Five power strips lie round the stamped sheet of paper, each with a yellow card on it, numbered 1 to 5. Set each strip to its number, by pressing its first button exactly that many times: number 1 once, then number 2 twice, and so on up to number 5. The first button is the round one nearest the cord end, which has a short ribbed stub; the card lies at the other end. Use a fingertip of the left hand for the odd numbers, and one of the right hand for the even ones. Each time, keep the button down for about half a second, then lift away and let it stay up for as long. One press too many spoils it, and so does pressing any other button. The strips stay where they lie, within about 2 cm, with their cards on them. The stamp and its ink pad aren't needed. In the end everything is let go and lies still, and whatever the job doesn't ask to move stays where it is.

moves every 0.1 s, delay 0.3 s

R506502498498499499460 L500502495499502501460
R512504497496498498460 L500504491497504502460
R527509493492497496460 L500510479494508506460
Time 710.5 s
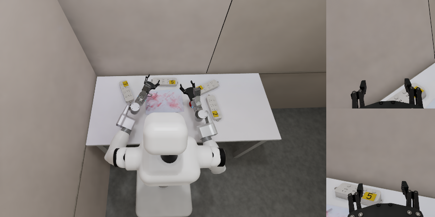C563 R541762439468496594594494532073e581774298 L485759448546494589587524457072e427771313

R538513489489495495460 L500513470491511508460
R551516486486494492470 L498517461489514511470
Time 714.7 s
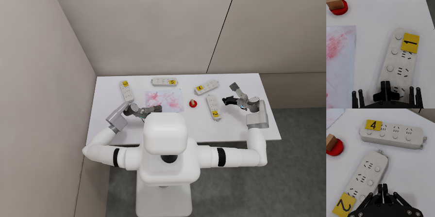C563 R611788420454570554576500565000e622736304 L498801383571571504506500400000e402752315

R490506510 L497493503499498500500
R479511520 L495488504499496501500
R472519524 L483480512500493502500
R475523524 L473475517500490502500
R484523515 L458477526500486503500
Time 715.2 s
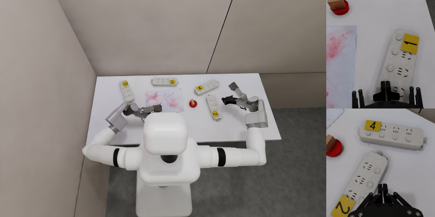C563 R609790422455571554576499565000e621737306 L497799384570571505508499400000e402751315

R492520508 L450481530500484503500
R499516503 L445489532499483503500
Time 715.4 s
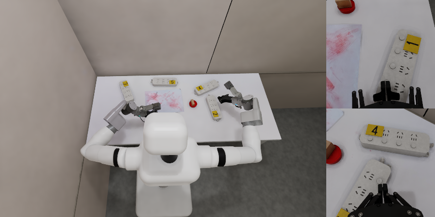C563 R603794427454571554576499565000e618741310 L494795386569572508513498401000e400749314

R499514501 L444493532498483504500
R500512500 L443497532498483504500
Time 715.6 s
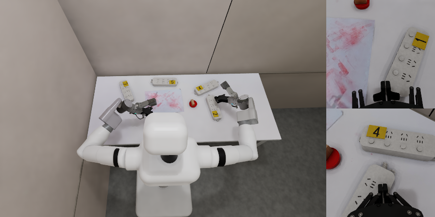C563 R600798429454570554576500565000e616744313 L485790391567573515523498403000e397746313

R501512500 L443497533499483503500
R500508500 L443499533499482503500
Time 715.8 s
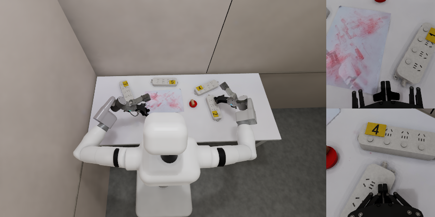C563 R600801430454570554576500565000e615745313 L474788397563575521534498406000e394743311

R500505499 L443501532498483504500
R500504499 L444501532498483504500
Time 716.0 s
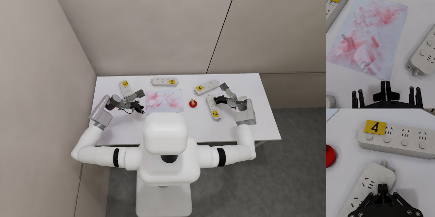C563 R600803430454570554576500565000e615745314 L463787404558576528545498411000e393740310

R500504499 L443499534499483503500
R500496499 L449499530499485503500
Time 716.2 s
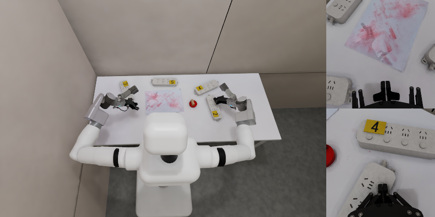C563 R600803430454570554576499565000e614746314 L452787410553578534556498417000e392739310

R499487500 L455499527499486503500
R499487500 L470500519499491502500
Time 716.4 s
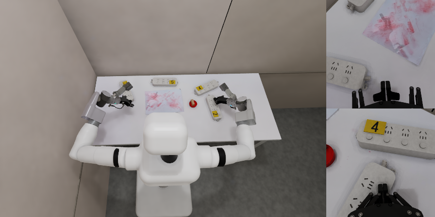C563 R600803430454570554576499565000e614746314 L440788416547580538565498424000e392738311

R499491501 L481501512500494501500
R499501500 L492501505
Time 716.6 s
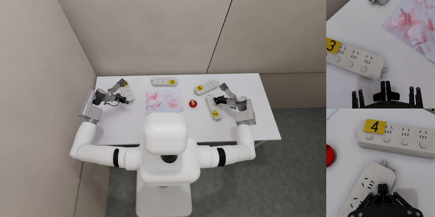C563 R600803430454571554576500565000e615745314 L430787422541581542573499431000e392738313

R499507501 L498501501
R499510500
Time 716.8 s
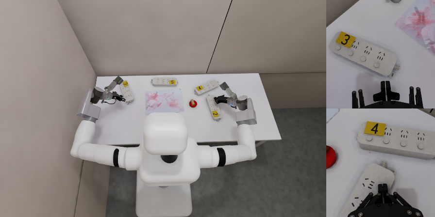C563 R601801430455571554576500565000e615745313 L425787425537582544577500436000e393738314

R500511499
R501506500
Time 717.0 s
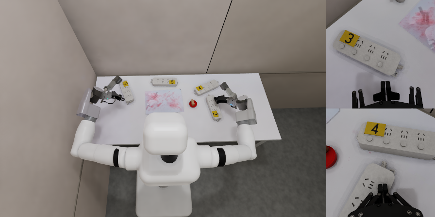C563 R600801430454571554576500565000e615745313 L423787426536582545577500437000e393738314

R501504499
R500504499
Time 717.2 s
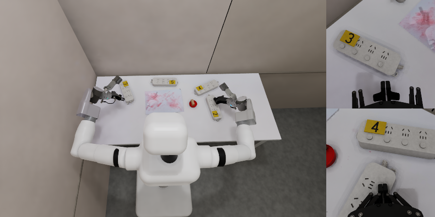C563 R600803430454570554576500565000e615746314 L423787426536582545578500437000e393738314

R500504499
R500495499
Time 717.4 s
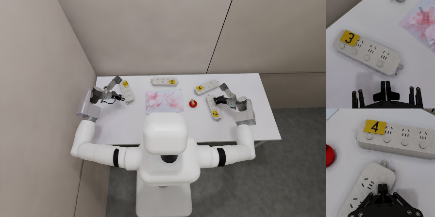C563 R600803430454570555576499565000e614746314 L423787426536582545578500437000e393738314

R500487499
R499488500
R498492501
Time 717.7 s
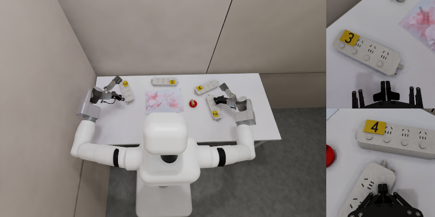C563 R600803430454570555576499565000e615746314 L423787426536582545578500437000e393738314

R498497501
R498497501
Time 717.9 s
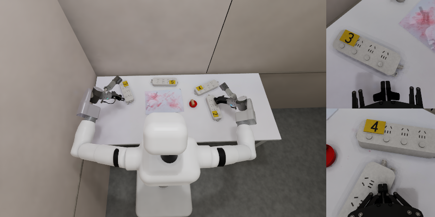C563 R601802430455571554576500564000e615745313 L423787426536582545578500437000e393738314

R499497501
R499497501
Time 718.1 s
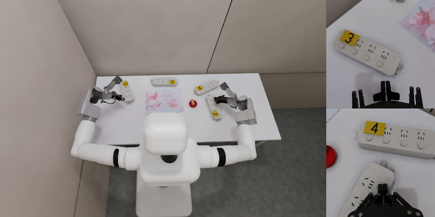C563 R601801430455571554576500565000e615745313 L423787426536582545578500437000e393738314

R499497501
R499498501
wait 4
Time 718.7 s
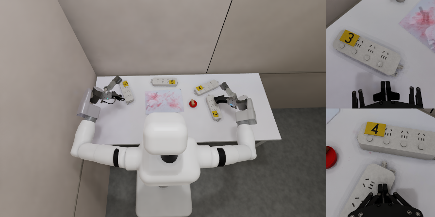C563 R600801430454571554576500565000e615745313 L423787426536582545578500437000e393738314

R500492501500503500500 L506506512
R501484503500506500500 L513513524
R506471517500514500500 L517521528
R511463531500521500500 L516526527
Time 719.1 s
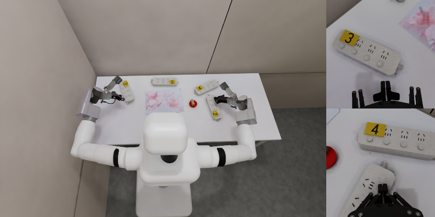C563 R600800430455571554577500564000e615745313 L424788426536582545578500437000e393738315

R512473546501523500500 L509525517
R514489554502523500500 L505521508
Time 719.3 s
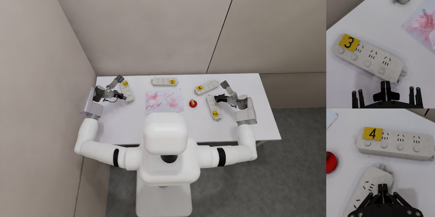C563 R601796431458571557581500559000e615745313 L427791431536582545578500437000e396741320

R510502541500517500500 L499516504
R507504526500511500500 L499514501
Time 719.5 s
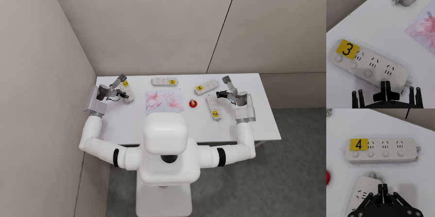C563 R604790439469571563589500545000e613746316 L430796436536582545578500437000e400743324

R506503512500505500500 L498513499
R502503503 L498514498
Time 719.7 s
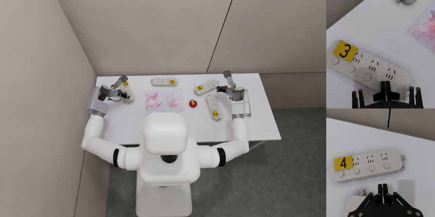C563 R606788449478570568595500531000e608748324 L430800438536581545578500437000e401745326

R503502500 L499509498
R502502499 L499505499
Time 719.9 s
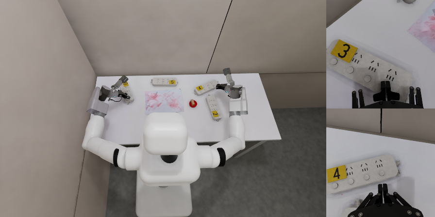C563 R607789453482570569597500525000e605749328 L430802438536581545578500437000e402745326

R502502499 L499503499
R502502499 L499503499
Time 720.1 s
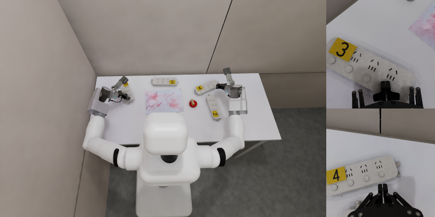C563 R607789454482570569597500525000e605749328 L430804438536581545578500437000e402746326

R501502499 L499495499
L500487499
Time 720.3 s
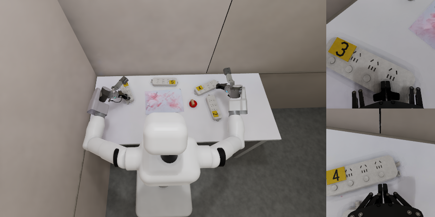C563 R607789454482570569597500525000e605749328 L430804438537581545578500437000e402746326

L500487501
L500491502
L499501501
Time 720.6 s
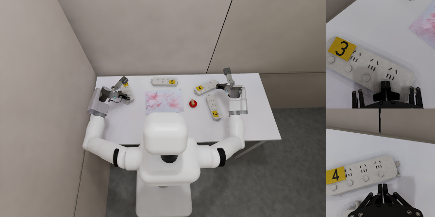C563 R607789454482570569597500525000e605749328 L430803437536582545578500437000e402746326

L499507501
L499511500
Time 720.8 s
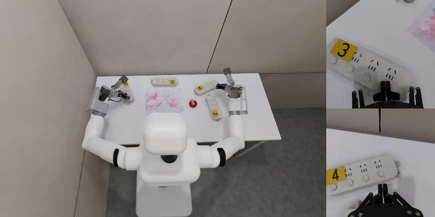C563 R607789454483570569597500525000e605749328 L430801437536582545578500437000e402745326

L499513498
L499508498
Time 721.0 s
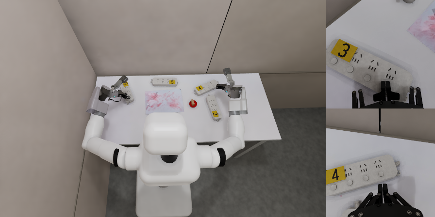C563 R607789454483570569597500525000e605749328 L430801438536582545578500437000e402745326

L499504499
L499503499
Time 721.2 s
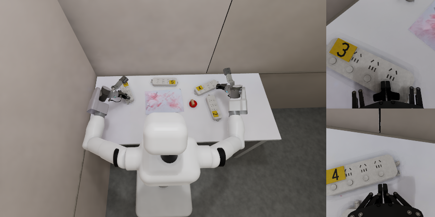C563 R607789454483570569597500525000e605749328 L430803438536581545578500437000e402746326

L499503499
L499495499
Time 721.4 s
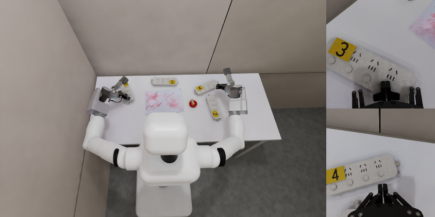C563 R608789454483570569597500525000e605749328 L430804438536581545578500437000e402746326

L500487499
L500487500
L500490502
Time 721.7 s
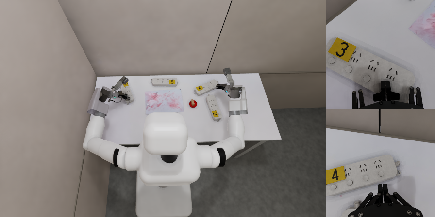C563 R608789454483570569597500525000e605749328 L430804438536581545578500437000e402746326

L499500502
L499506502
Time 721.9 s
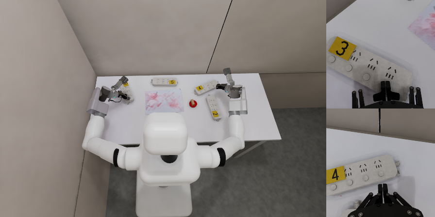C563 R608789454483570569597500525000e605749328 L430802437536582544578500437000e402745326

L499510500
L499512498
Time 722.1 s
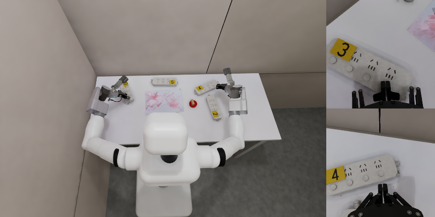C563 R608789454483570569597500525000e605749328 L430801437536582545578500437000e402745326

L499508499
L499504499
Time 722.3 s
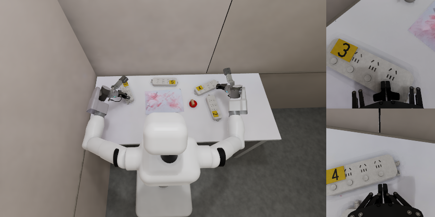C563 R608789454483570569597500525000e605749328 L430802438536582545578500437000e402745326

L499503499
L499503499
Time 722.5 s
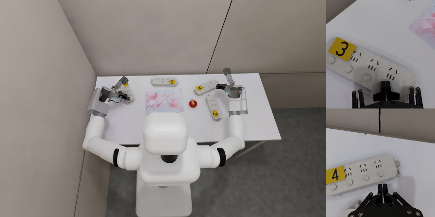C563 R608789454483570569597500525000e605749328 L430804438536581545578500437000e402746326

L500495499
L500487500
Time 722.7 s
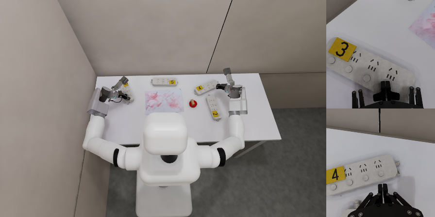C563 R608789454483570569597500525000e605749328 L430804438536581545578500437000e402746326

L500488501
L500493502
L500498500
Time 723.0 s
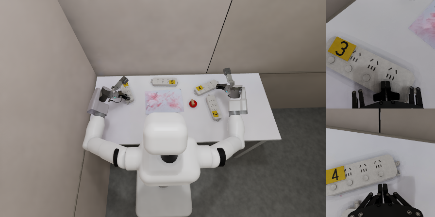C563 R608789454483570569597500525000e605749328 L430803437536582545578500437000e402746326

hold
hold
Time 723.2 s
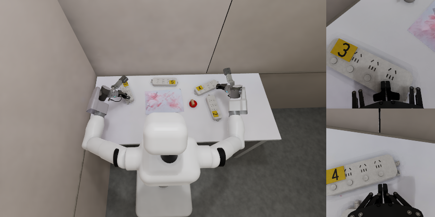C563 R608789454483570569597500525000e605749328 L430801438536582545578500437000e402745326

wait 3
R498505511 L502493501
R496511522 L504487503501498499500
R492517527 L517476510503496498500
R493521525 L528470515505494497500
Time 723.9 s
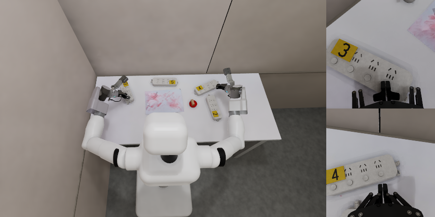C563 R608790454483570569597500524000e604749329 L430801437536582545578500437000e402745326

R495520516 L548474521506494496500
R497516508 L557481525507493496500
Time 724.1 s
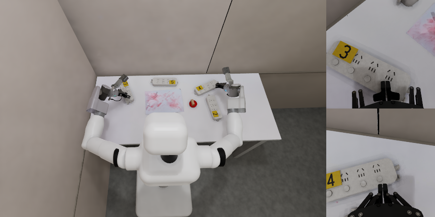C563 R607793459483570569597499524000e602748333 L431798438535581546579500439000e402745326

R499513503 L564490527507493495500
R498512501 L563494527507492495500
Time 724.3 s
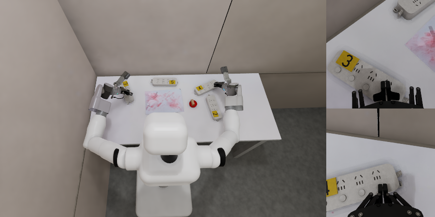C563 R606797463483570569597499524000e599747338 L437792442534579551582501443000e404747328

R498511500 L563500527506492495500
R498510499 L564503527506492495500
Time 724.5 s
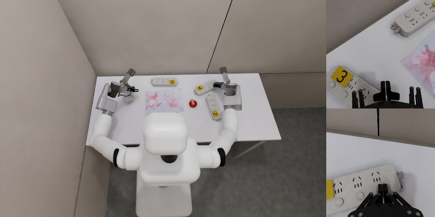C563 R606800464483570569597499524000e597747340 L446790446533577555585502447000e409750330

R499507499 L556506524505492496500
R499504499 L550506520504493496500
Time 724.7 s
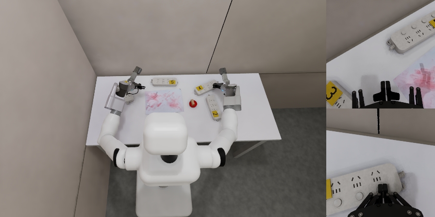C563 R606802464483570569597500524000e597747340 L457788452531573561588502452000e418756334

R498504499 L534506514502495497500
R498504499 L522504509501498498500
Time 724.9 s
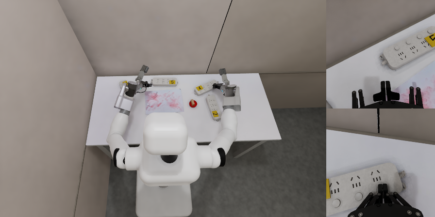C563 R606803465483570569597499525000e596747340 L472789459529568567591502459000e432761337

R498496499 L507500506
R498488499 L502499503
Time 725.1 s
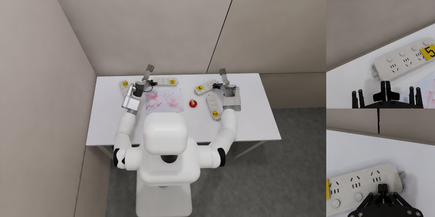C563 R606803465483570570597499525000e596747340 L482790463528566570593501463000e440763339

R498487500 L499499502
R498491502 Le494498501
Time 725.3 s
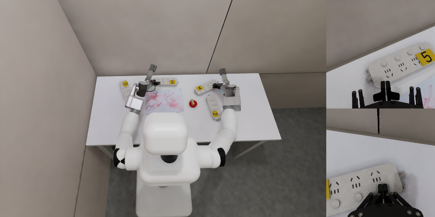C563 R606803465483570569597499524000e596747340 L485791464528565571593500464000e444763340

R497501501 Le493498501
R498507501
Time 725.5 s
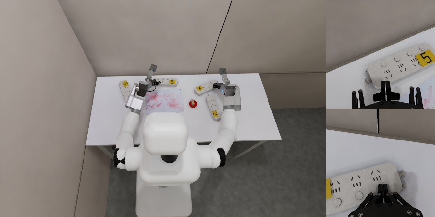C563 R606802464483571569597499524000e597747340 L485791465528565571593500464000e444763340

R498511500
R498511499
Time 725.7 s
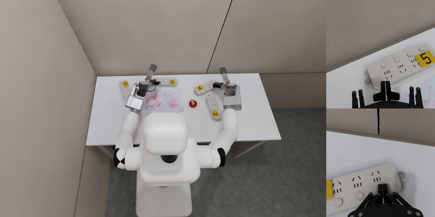C563 R606801464483571569597499524000e597747340 L485790465528565571593500464000e443762341

R499506500
R499504499
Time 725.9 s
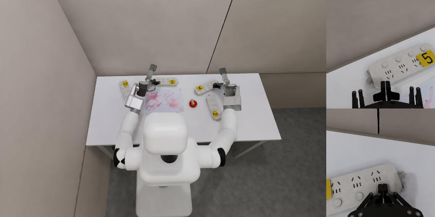C563 R606802464483570569597500524000e597747340 L485790465527565571593500464000e443762341

R499504499
R498504498
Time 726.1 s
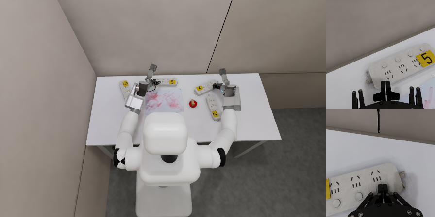C563 R606803465483570569597499525000e596747340 L485790465527565571593500464000e443762341

R498496499
R498488499
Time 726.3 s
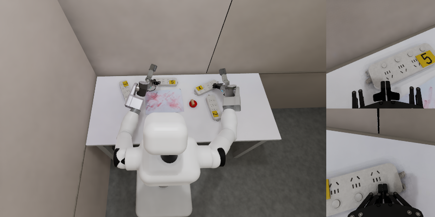C563 R606803465483570570597499525000e596747340 L485790465527565571593500464000e443762341

R499487501
R498490502
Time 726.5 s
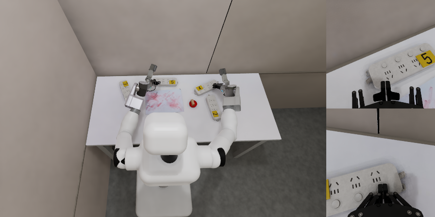C563 R606803465483570569597500524000e596747340 L485790465527565571593500464000e443762341

R498499502
R498505502
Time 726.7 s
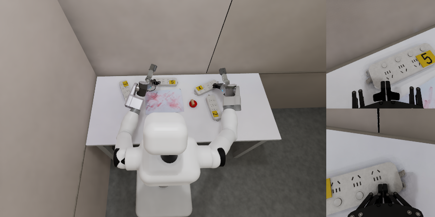C563 R606802464483571568597500524000e597747340 L485790465527565571593500464000e443762341

R499509500 Le494498500
R499509500 Le493498501
